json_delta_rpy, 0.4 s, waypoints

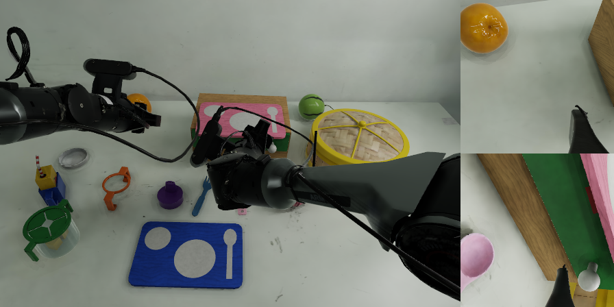R 472 -34 115, 85 -21 -49, 37 -42 83, 49. L 509 195 166, 77 -18 -61, -22 -97 1, 29. Camera 12 19 520, 74 -1 -67, -1 -100 1

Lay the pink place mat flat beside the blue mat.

{"right": {"position": {"x": 34.4, "y": 25.5, "z": 0.4}, "rotation": {"roll": -18.7, "pitch": -5.4, "yaw": 2.8}, "grip": 0.51}, "left": {"position": {"x": -0.3, "y": 1.1, "z": 0.3}, "rotation": {"roll": 0.3, "pitch": 0.1, "yaw": -0.2}, "grip": 0.30}}
